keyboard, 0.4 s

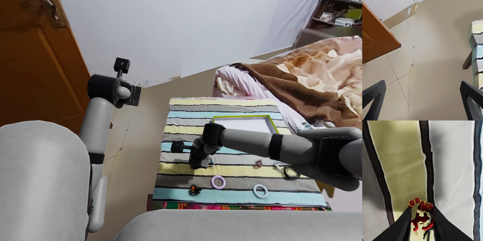R 60 643 367, -18 98 3, 18 0 98, 24. L -212 416 531, -12 65 75, 98 21 -3, 89. Base. Camera 659, 1 72 69, 100 -1 0

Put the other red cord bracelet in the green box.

R> d9 r21 w10 e1 j1 x4
